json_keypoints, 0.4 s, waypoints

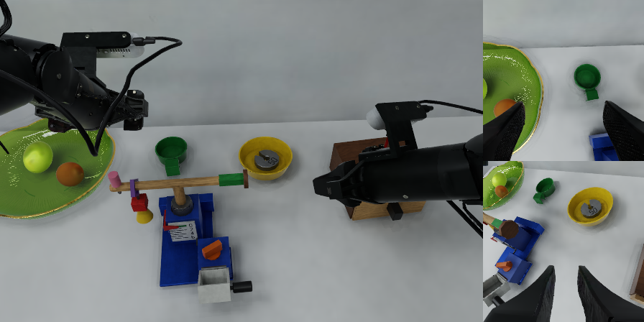R 363 -93 122, 49 59 -64, 49 -80 -35, 22. L 471 214 160, 61 -4 -79, -5 -100 1, 76. Camera 8 25 540, 69 0 -72, -3 -100 -3
{"right": {"points": [303.7, -163.4, 199.4, 352.8, -76.3, 129.7, 373.3, -109.9, 114.9]}, "left": {"points": [397.7, 218.9, 255.4, 468.4, 165.8, 161.1, 473.2, 262.0, 159.6]}}

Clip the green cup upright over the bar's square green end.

{"right": {"points": [303.7, -163.4, 199.7, 352.4, -75.6, 130.3, 373.7, -110.6, 114.9]}, "left": {"points": [463.0, 156.0, 186.8, 524.5, 109.2, 82.3, 519.5, 208.8, 82.4]}}
